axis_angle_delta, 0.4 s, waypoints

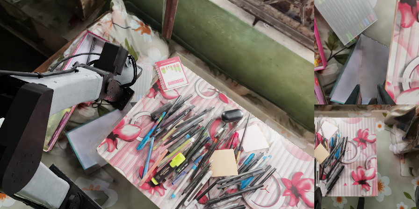R 274 -276 418, 45 0 -89, 0 -100 0, 98. L 306 337 85, 25 10 -96, 9 -99 -8, 18. Camera 161 77 774, 26 21 -94, 62 -78 0

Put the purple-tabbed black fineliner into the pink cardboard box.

left position: 11.7 -12.0 -0.3; rotation: -0.74 0.65 0.15 6.1; gripper: 1.7
